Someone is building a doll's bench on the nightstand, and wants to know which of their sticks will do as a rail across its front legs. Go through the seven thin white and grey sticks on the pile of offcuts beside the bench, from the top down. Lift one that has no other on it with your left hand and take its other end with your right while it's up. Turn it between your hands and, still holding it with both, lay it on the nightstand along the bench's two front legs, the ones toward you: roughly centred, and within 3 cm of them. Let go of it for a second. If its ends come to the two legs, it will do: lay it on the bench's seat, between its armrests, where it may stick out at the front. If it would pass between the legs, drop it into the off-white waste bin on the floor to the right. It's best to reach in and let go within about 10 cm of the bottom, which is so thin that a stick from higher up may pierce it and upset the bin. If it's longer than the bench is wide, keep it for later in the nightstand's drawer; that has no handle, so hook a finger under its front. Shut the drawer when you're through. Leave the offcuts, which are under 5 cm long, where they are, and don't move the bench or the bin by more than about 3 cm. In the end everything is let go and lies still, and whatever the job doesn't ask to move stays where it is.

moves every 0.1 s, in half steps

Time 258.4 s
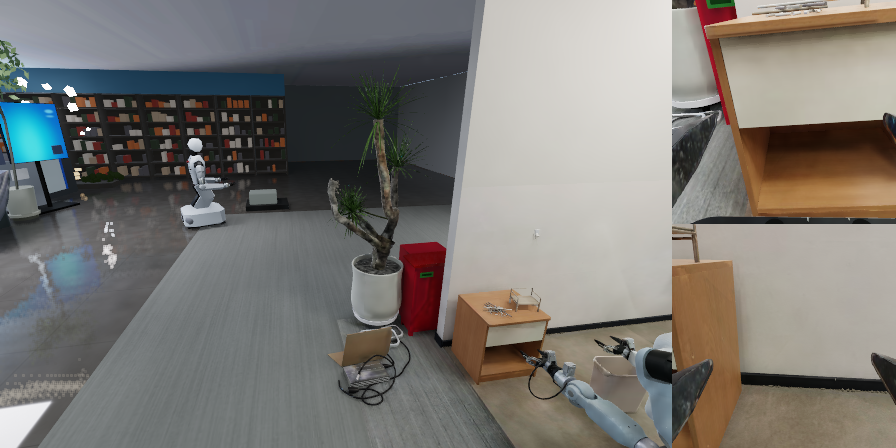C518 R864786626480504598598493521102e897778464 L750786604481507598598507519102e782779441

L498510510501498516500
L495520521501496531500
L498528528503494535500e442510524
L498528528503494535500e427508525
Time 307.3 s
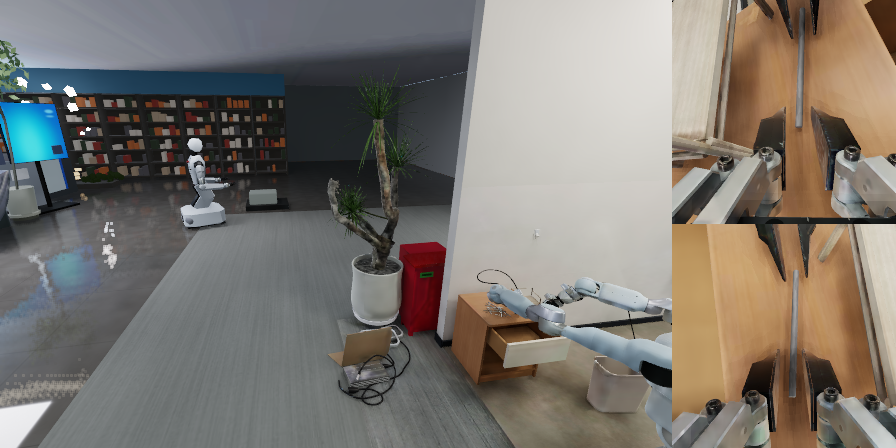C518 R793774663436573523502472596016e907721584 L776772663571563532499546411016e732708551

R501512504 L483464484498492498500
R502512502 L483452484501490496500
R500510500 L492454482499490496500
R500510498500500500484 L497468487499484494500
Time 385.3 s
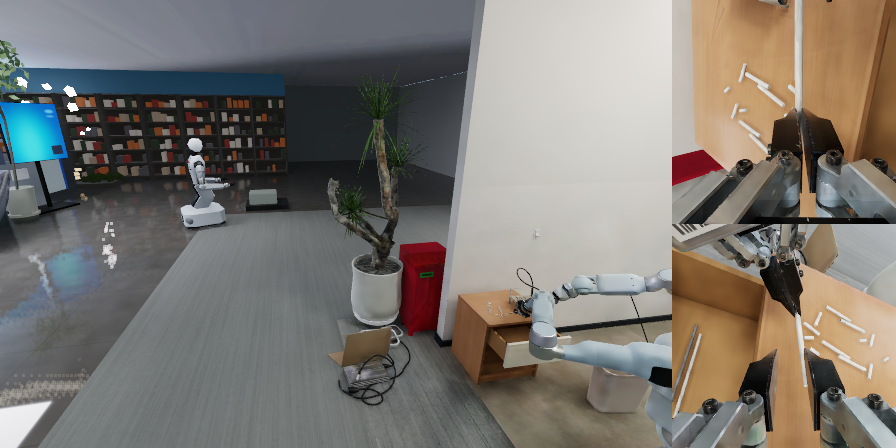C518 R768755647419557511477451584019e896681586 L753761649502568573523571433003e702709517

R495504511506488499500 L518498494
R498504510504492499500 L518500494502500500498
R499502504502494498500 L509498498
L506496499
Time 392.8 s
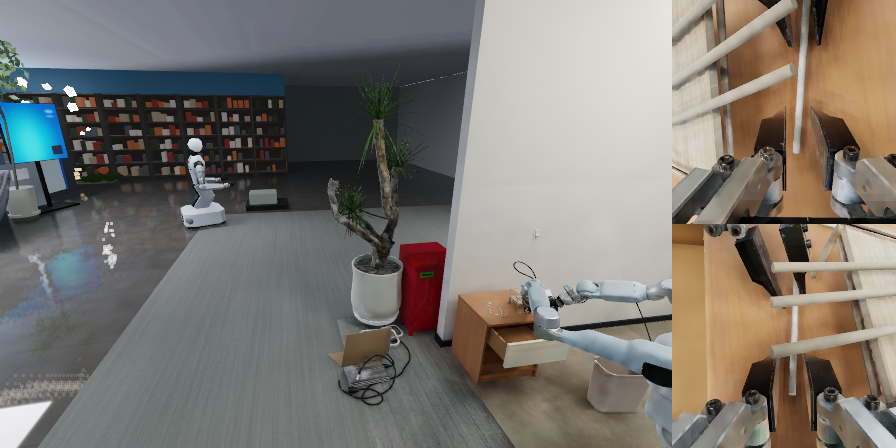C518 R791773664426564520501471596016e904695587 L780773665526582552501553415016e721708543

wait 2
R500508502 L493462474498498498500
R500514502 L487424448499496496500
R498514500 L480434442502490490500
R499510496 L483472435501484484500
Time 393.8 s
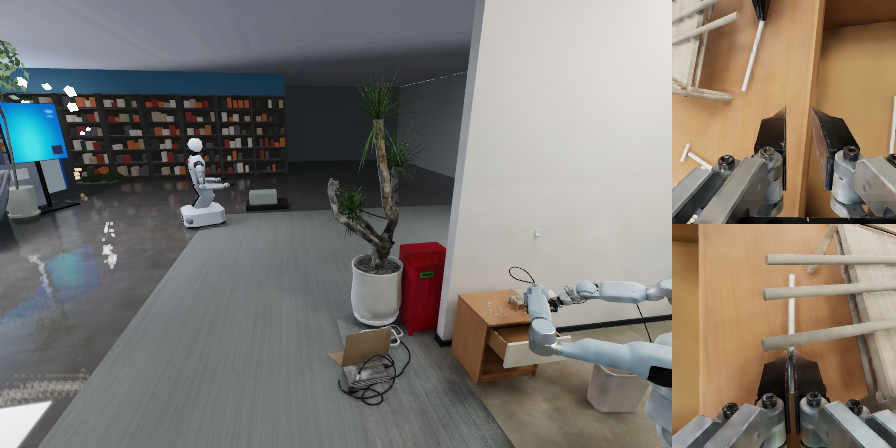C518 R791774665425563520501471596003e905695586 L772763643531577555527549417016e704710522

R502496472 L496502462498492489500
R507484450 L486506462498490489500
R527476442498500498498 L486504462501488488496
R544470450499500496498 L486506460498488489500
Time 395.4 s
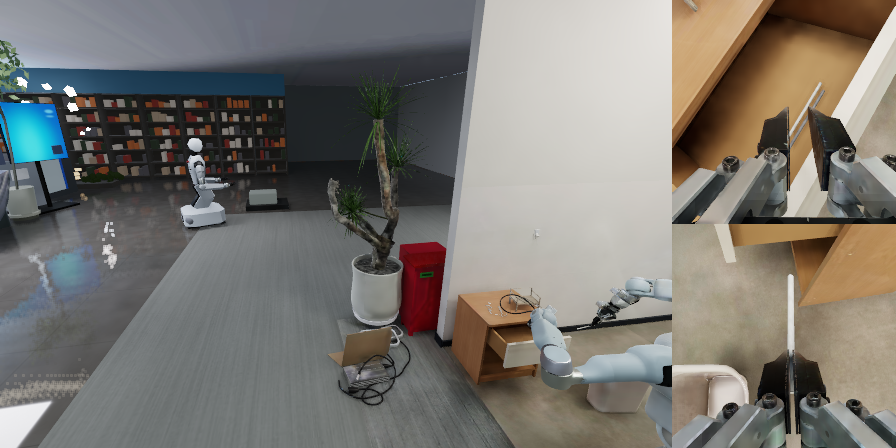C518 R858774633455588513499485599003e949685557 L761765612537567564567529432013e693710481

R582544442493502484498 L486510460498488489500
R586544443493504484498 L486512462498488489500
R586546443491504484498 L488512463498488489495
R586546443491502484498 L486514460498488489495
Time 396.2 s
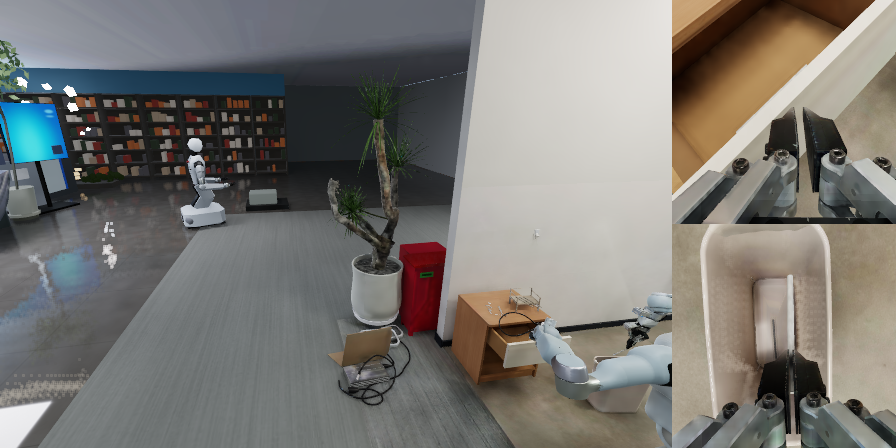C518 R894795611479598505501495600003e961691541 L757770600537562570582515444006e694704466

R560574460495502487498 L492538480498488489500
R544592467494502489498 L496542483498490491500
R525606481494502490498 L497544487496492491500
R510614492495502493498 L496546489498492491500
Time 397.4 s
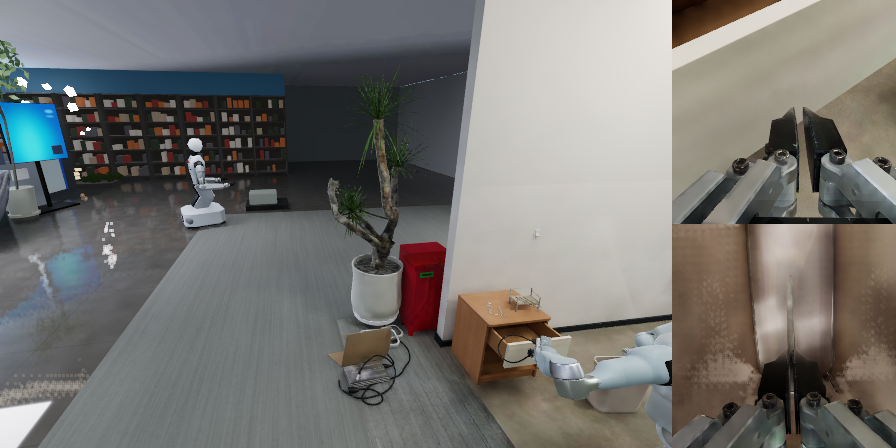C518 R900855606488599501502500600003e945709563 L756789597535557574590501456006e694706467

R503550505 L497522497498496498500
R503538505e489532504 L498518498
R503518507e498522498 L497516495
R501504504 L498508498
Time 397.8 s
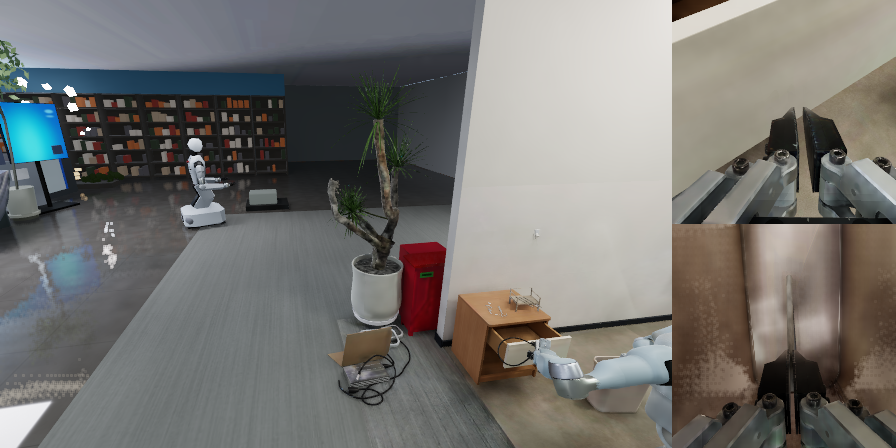C518 R900862606489599500502500600003e943715564 L756791597535557574591500457006e694707468

R501498506 L498504498
R503498505 L497504497
R503498505 L496504499
R503498505 L497504497
R502498502 L498502500
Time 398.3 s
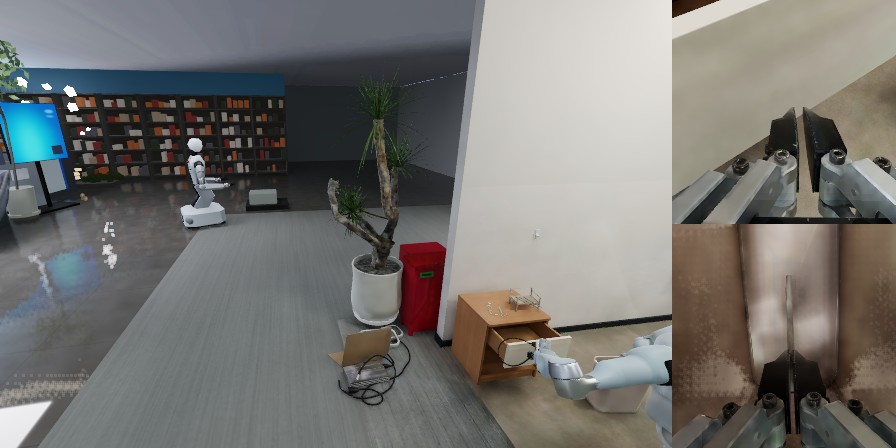C518 R900862606489599501502500600003e943715564 L756792597535557574591500457006e694707468

L498502500
hold
hold
hold
R500500502500500500517 L494500527
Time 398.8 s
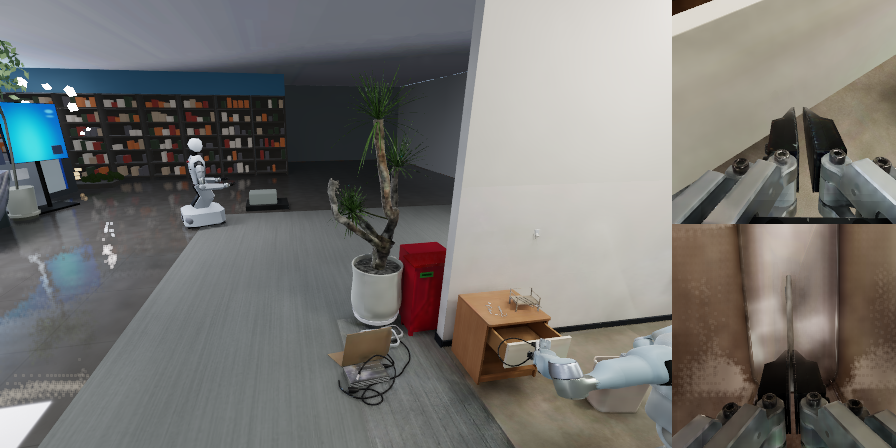C518 R900862606489599501502500600004e943715564 L756792597535557574591500458006e694708469

R500500502500500500517 L488500555
R500500500500500500513 L488494575
L485494579
L489494551
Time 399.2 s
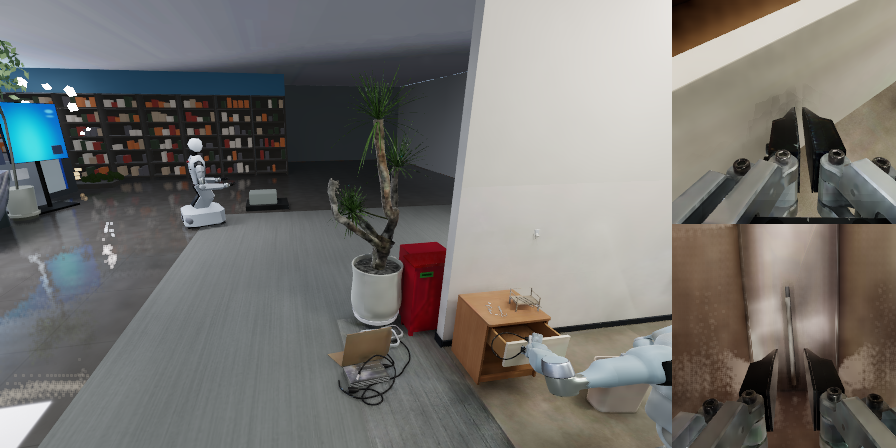C518 R900862606489599501502500600018e943714564 L754793609535558574590499457005e694713477

R500470502 L485488550
R500440500 L489492553
R498426502 L488490565
R495450497 L490490547
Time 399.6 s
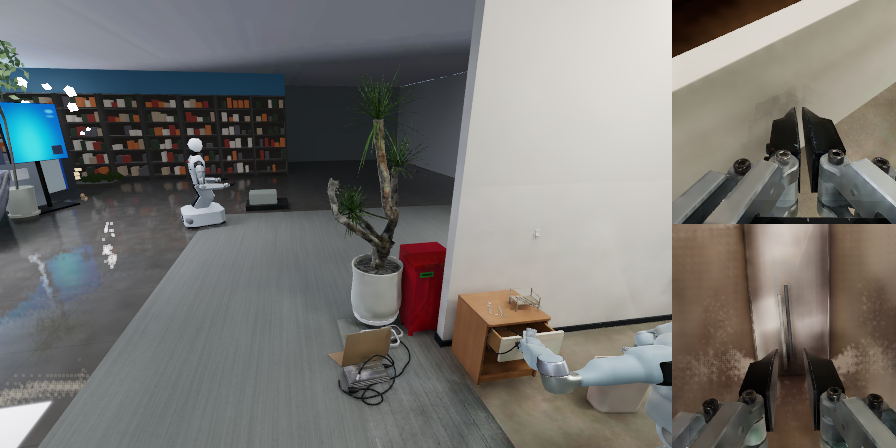C518 R900851607489599501502499600018e947708561 L752793618535558574590500457005e694717484

R495448497 L490490547
R499438494 L490492553
R498426502 L486490564
R496450501 L488488546e509522524
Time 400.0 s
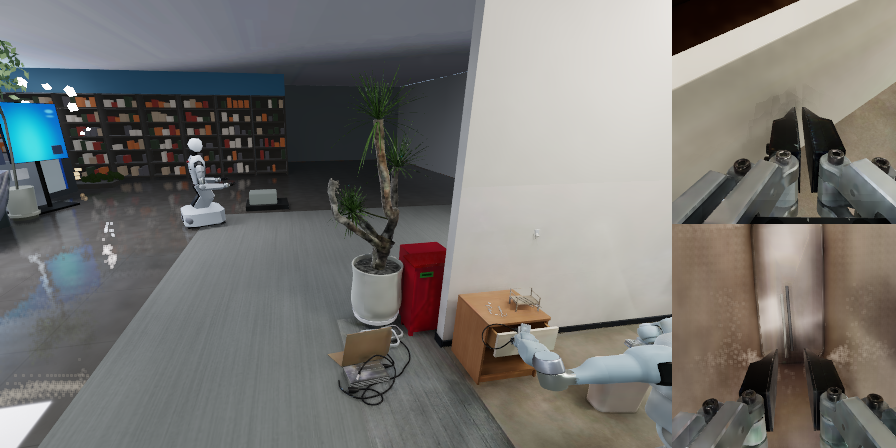C518 R900839607489599501502500600018e952703556 L750793628535558574590499457005e696721490

R496450499 L489488541e507522522
R499438494 L491494543
R498426500 L491496549
R496448501 L492492535
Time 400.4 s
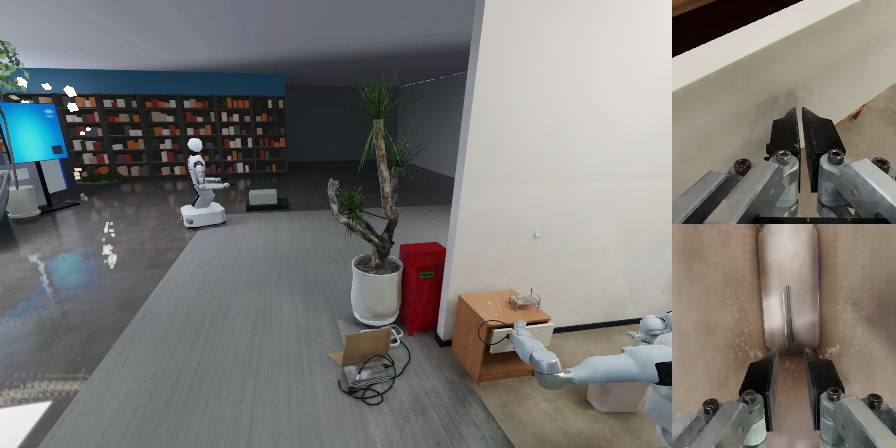C518 R900827607489599501502500600018e956698551 L749793635535558574590499457005e697724495

R496450501 L491490531
R499438496 L493490531
R498426500 L492490537
R496448501 L494490527
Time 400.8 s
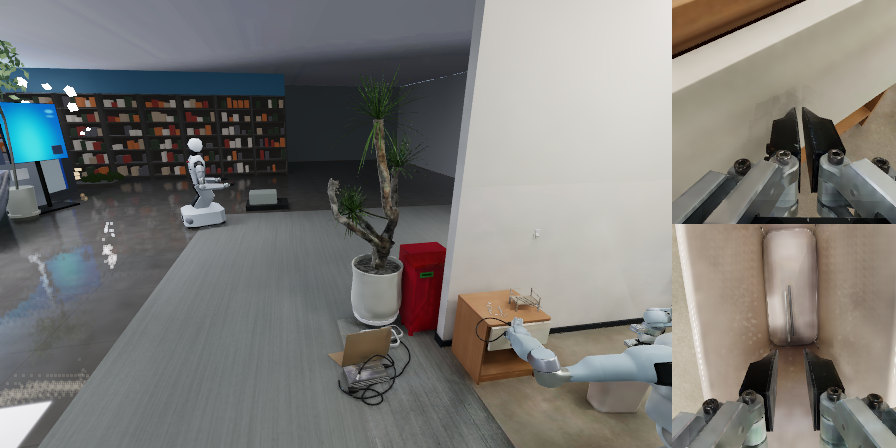C518 R900815606489599500502500600018e959696546 L748793640535558574590499457005e699725499

R495448503 L495490521
R498436498 L495492521
R496424501 L495492523
R495448503 L496492518
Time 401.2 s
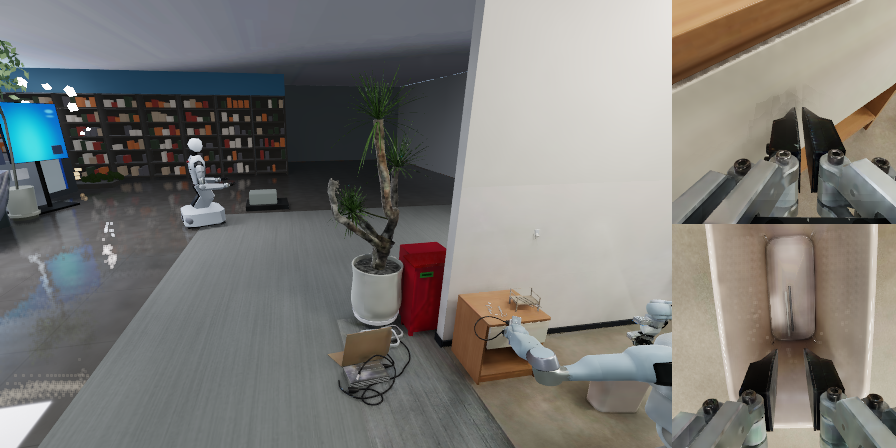C518 R900803606489599500502500600018e961694541 L748793643535558574590499457005e700726502

R496450499500500500526 L498490510
R500444490498500500526 L499490506
R495442495502500500518 L499492506
R497466497502500500505 L499492506
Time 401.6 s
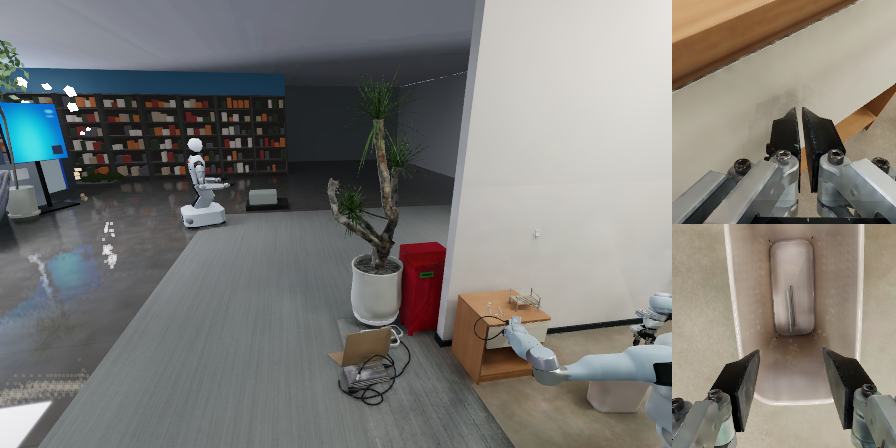C518 R900793605489599500502500600044e962693538 L748793643535558574591499457005e700726502

R495474493502500500538 L499492506
R500472490500500500537 L499492506
R496472489500500500526 L499494504
R497478493502500500508 L500496502
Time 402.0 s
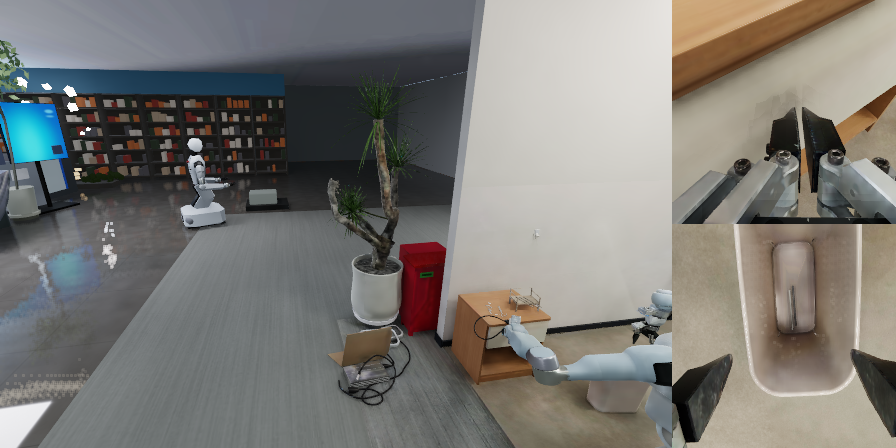C518 R900787603490599500503500600080e963693536 L747793644535557574591500458005e700726502

R497482493
R499484494500500500521
R499486494500500500521
R499486494500500500514
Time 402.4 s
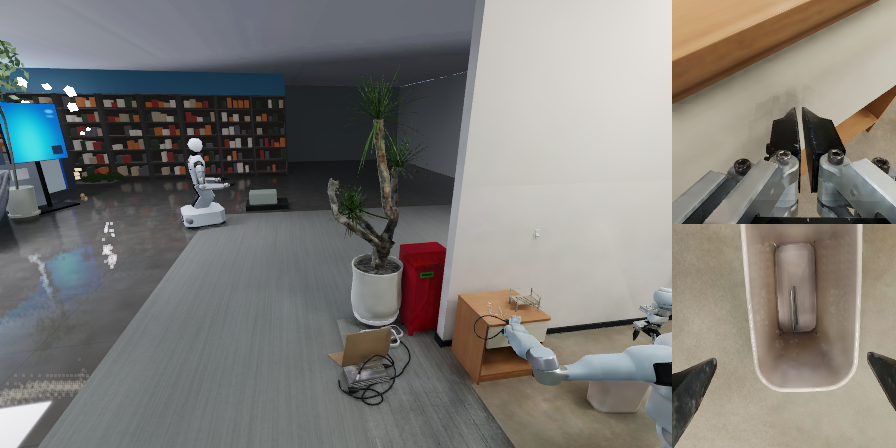C518 R900784602489599500502500600099e964693534 L747792644535557574591500458005e700726502

R499486494
R497490495
R498496498
hold
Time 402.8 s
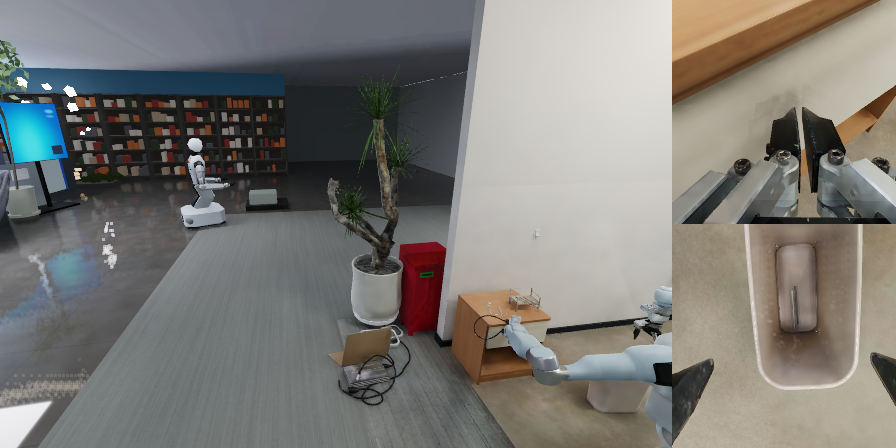C518 R900783601489599500502500600101e964693533 L747792644535557574591500458005e700726502

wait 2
L499500506
L499500512
L497500514
L497500514
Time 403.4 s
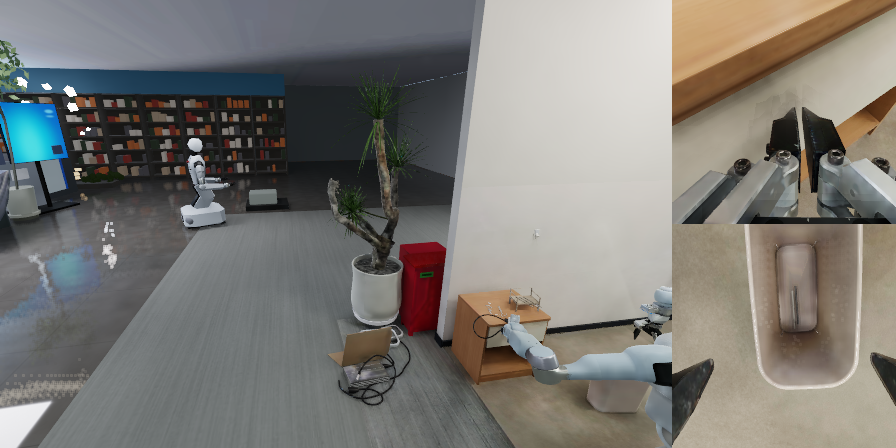C518 R900783601489599500502500600101e964693533 L747792646535557574590500457005e700726504

L497502514
L497502512
L497502512
L497502514
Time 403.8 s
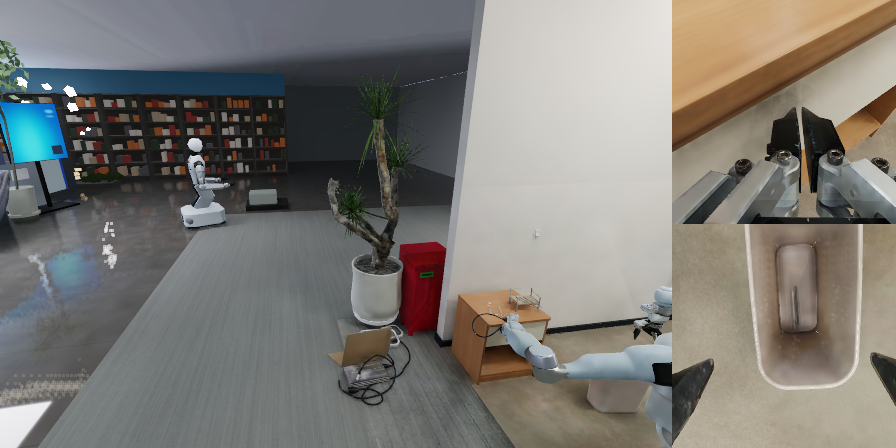C518 R900783601489599500502500600101e964693533 L747792648536557574590499457004e701727506

L500500500
L500500500500500500500
hold
hold
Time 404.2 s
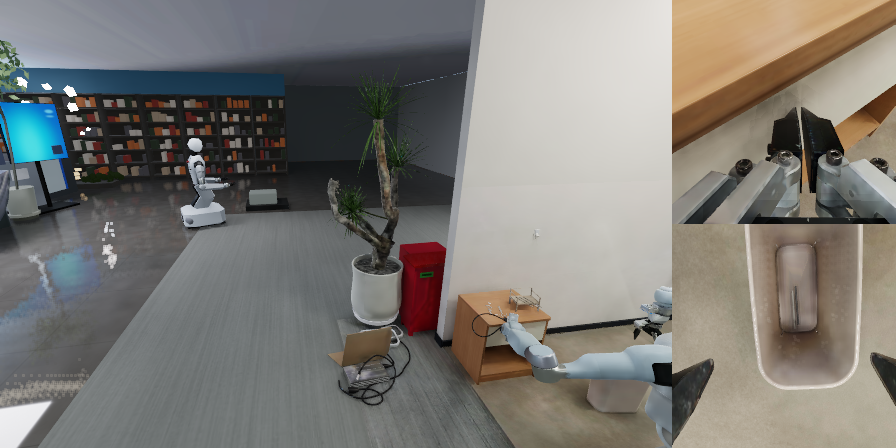C518 R900783601489599500502500600101e964693533 L747792648536557574590499457003e701726505

hold
L506498462500500500522
L512496425500500500522
L519494412496500499540
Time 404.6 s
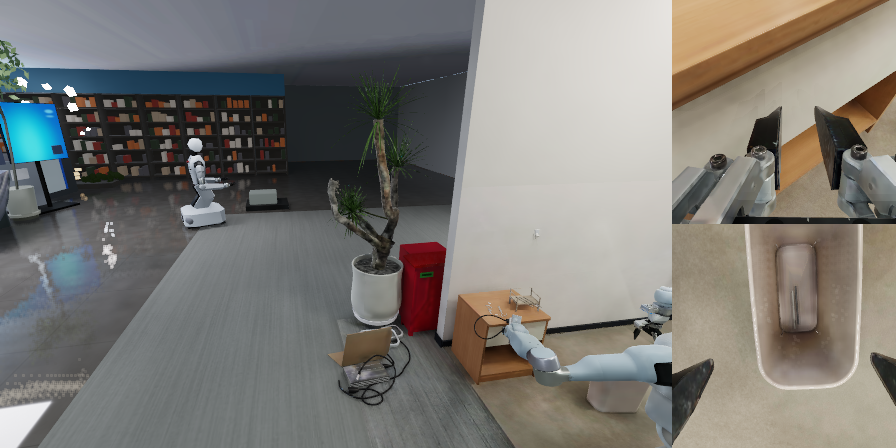C518 R900783601489599500502500600101e964693533 L747790640535557575591500458026e698724499

L528486420496502499534
L524476438498502500540
L518482447498502500531
L516486454498502498535
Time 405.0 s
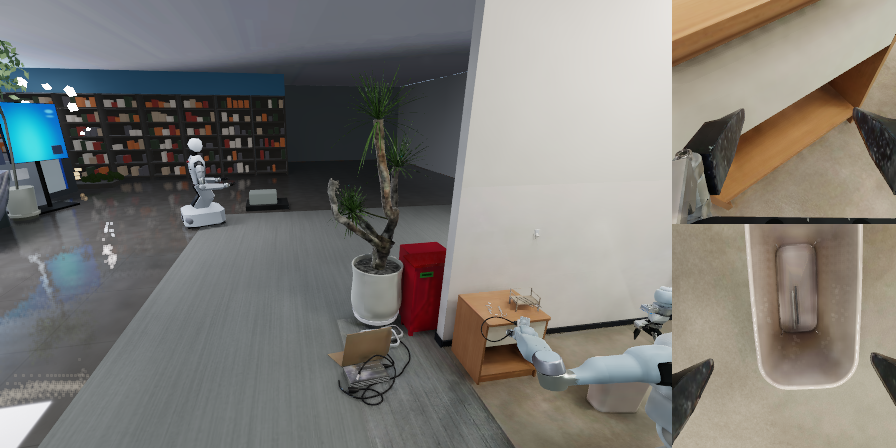C518 R900783601489599500502500600101e964693533 L750784629535557575590500457075e695719489

L511490459497502497523
L509496469496500499521
L509498475498500500512
L508504483498502500507
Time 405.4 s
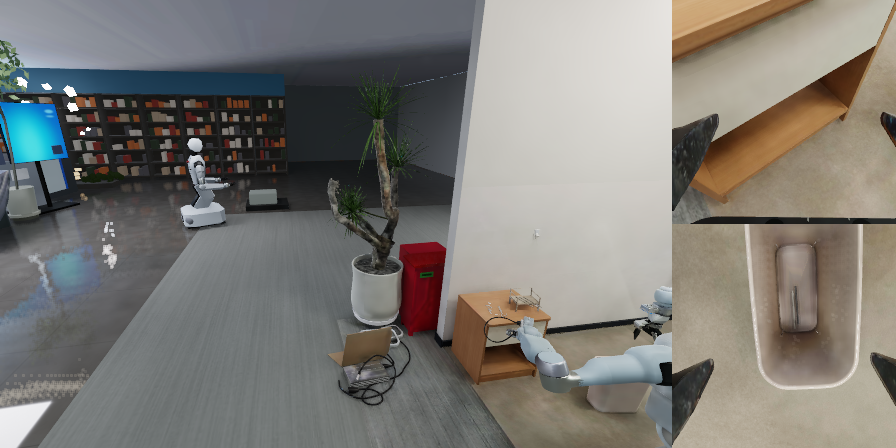C518 R900783601489599500502500600101e964693533 L751781625536556574590500457100e694717485

L505510489
L502510492
L501510494
L501510494
L501510494
L501510494
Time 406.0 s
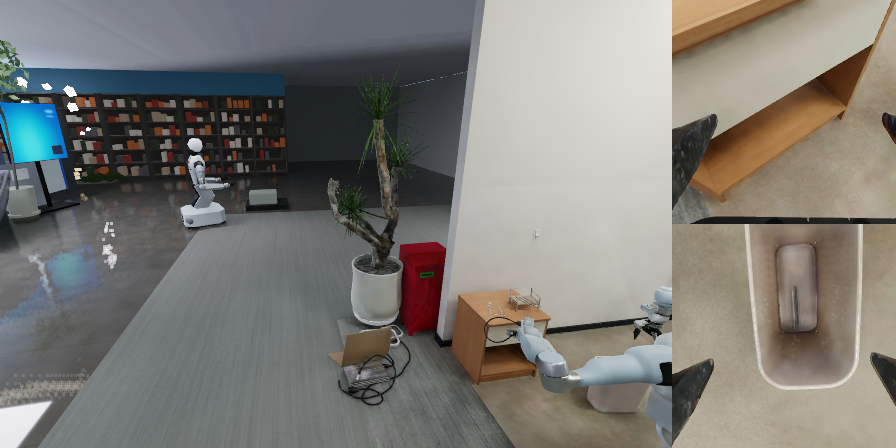C518 R900783601489599500502500600101e964693533 L751781624536557574590499457101e694717485

L501508496
L500504498
hold
hold
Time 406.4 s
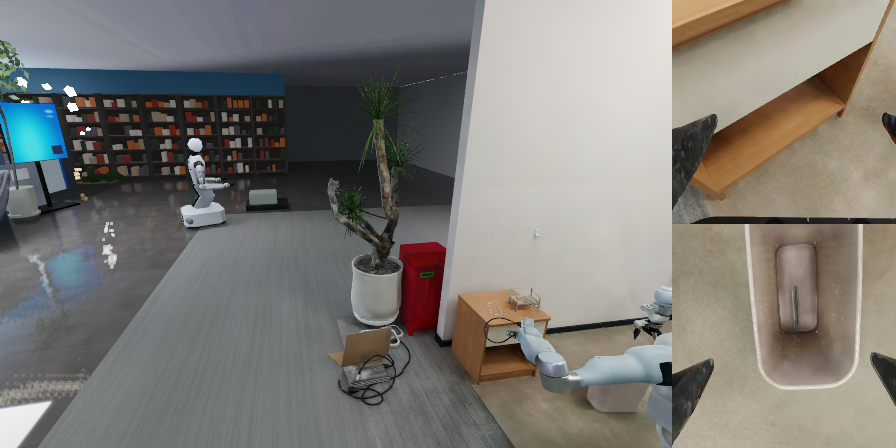C518 R900783601489599500502500600101e964693533 L751782624536557574590499457101e694717484

hold
hold
hold
hold
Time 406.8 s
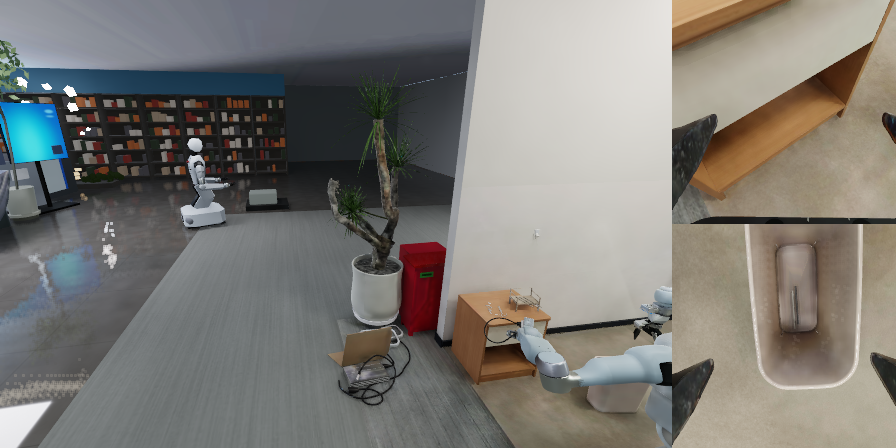C518 R900783601489599500502500600101e964693533 L751782624536557574590499457101e694717484

hold
hold
hold
hold
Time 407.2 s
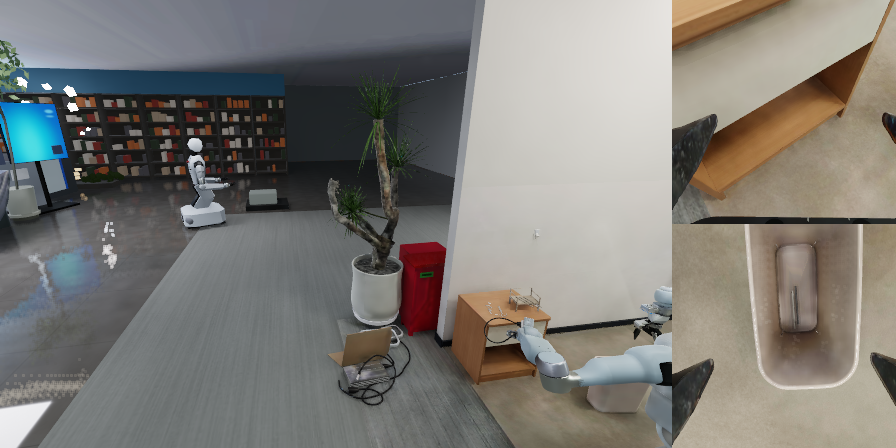C518 R900783601489599500502500600101e964693533 L751782624536557574590499457101e694717484

hold
hold
hold
hold
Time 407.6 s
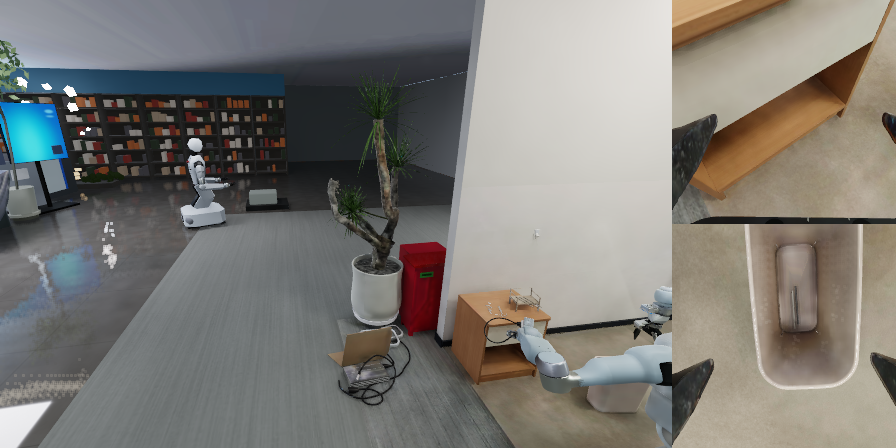C518 R900783601489599500502500600101e964693533 L751782624536557574590499457101e694717484

done
